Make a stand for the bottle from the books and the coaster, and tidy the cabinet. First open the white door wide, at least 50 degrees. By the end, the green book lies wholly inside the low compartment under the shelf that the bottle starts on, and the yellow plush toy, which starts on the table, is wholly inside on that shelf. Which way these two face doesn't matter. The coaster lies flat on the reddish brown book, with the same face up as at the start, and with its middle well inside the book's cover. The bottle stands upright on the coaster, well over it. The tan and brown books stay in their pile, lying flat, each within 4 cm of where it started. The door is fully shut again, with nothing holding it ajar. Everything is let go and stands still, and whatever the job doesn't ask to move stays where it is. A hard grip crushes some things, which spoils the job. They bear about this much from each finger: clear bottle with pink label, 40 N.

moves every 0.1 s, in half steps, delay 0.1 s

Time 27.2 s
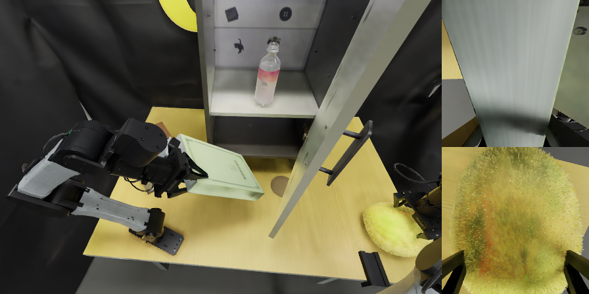C550 R649665314509600500513499401097 L487608319572567516561427529041

R470524505501502518500 L501496504
R470524505501502518500
R470524505501502518500
R470524505501502518500
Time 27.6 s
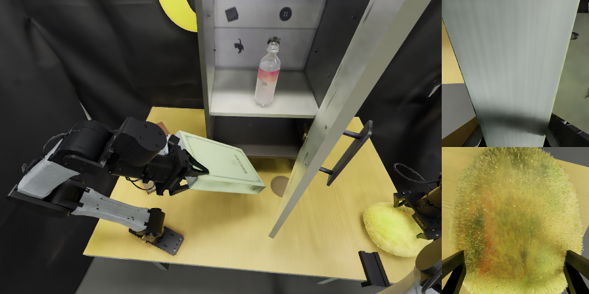C550 R649665314509600500513499401097 L487607320573565520559425529041

R470524505501502518500 L499502496
R468524505501502518500
R470524505501518518500 L515510508509496495490
R470524505503534518500 L532518522520488490490
R470522505504548520500 L548528534530482487490
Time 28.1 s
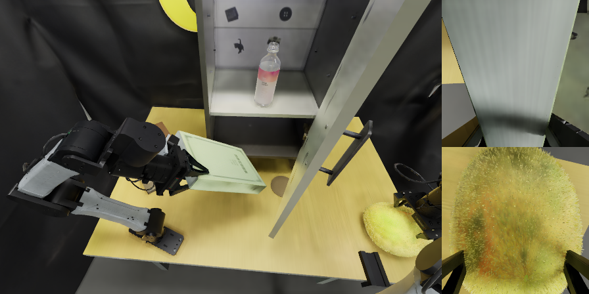C550 R649665314509600500510499401097 L488607320574564521558423528041

R471524507506554519500 L556530542533474484490
R471524509505558517500 L562528546536468481490
R472522511507558517500 L560522547537466476490
R472522512507560517500 L560522547535462471490
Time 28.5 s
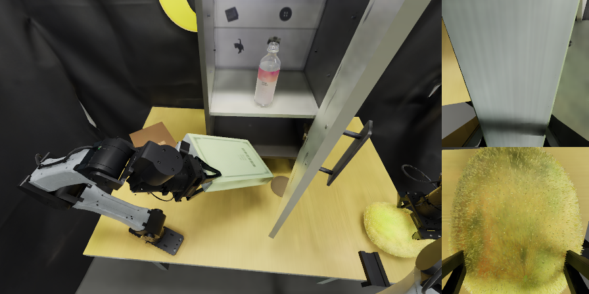C550 R649665313508600498486500401097 L496615324575556535553417520041

R475522514509560516500 L558524547534458469490
R477522515508560514500 L562528548532456467490
R478522517508558514500 L565528549528456469490
R480522518508544512500 L546514543522466477490
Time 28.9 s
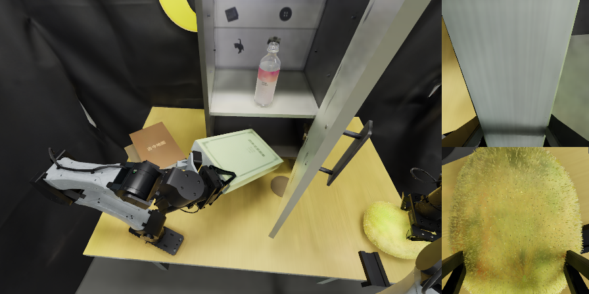C550 R647665312506600497460500408097 L507622328575540553539409515041

R482522522510544512500 L544514543520472477490
R484522522510548512500 L545516547518474478490
R486522523511554509500 L551528560521472479490
R487522525511556509500 L556538561520476482490
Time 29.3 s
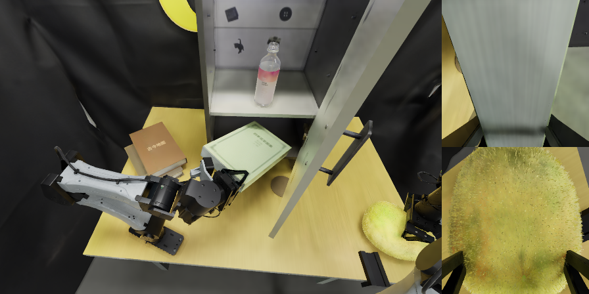C550 R646665311505600496441500419097 L516626333572527564524404513041

R489522526513558509500 L555534559517484480490
R492522528512558507500 L553524557516488476490
R493522527512544505500 L551518558517494474490
R496522528510528505500 L550518556517500474490
